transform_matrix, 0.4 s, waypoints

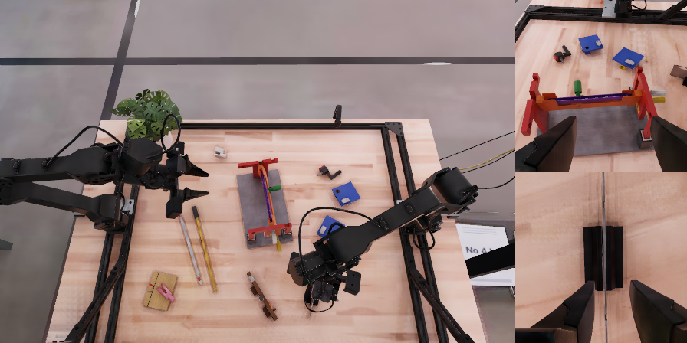R -185 -142 89, -25 8 -97, 30 95 0, 20. L 22 150 280, 6 -84 -54, -100 -7 0, 44. Camera -303 8 1029, 43 1 -90, 1 -100 -1
right matrix: -0.922 0.300 -0.245 -0.185 0.289 0.954 0.078 -0.142 0.258 0.001 -0.966 0.089; gripper: 0.020
left matrix: 0.038 -0.997 0.063 0.022 -0.535 -0.073 -0.842 0.150 0.844 -0.001 -0.536 0.280; gripper: 0.044

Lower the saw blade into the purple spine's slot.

right matrix: -0.922 0.300 -0.244 -0.199 0.290 0.954 0.078 -0.141 0.256 0.001 -0.967 0.041
left matrix: 0.038 -0.997 0.063 0.022 -0.535 -0.074 -0.841 0.150 0.844 -0.002 -0.537 0.280; gripper: 0.045
